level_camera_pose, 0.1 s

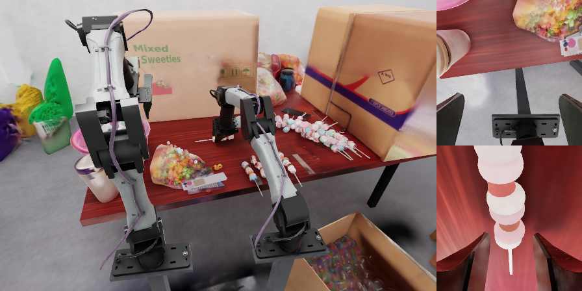R -8 611 934, -7 97 25, 22 26 -94, 39. L -252 328 623, -5 89 46, 99 1 10, 87. Camera 637, 0 58 82, 100 0 0
R498653484493597525522526406039 L437582406495589546599501510087

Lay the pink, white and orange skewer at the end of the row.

R498655484494597525523526406040 L437582406495588546599501510087
